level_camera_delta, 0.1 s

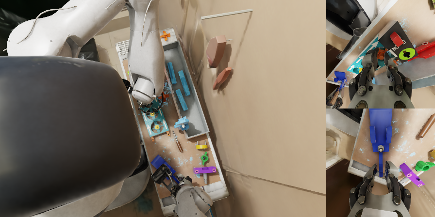R 60 1011 -110, -14 97 18, 69 -3 72, 23. L -70 1019 233, -8 100 4, 41 0 91, 13. Camera 1056, 0 98 19, 100 0 0

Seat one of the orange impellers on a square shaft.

R501494500500500500501 L500500500500500500487
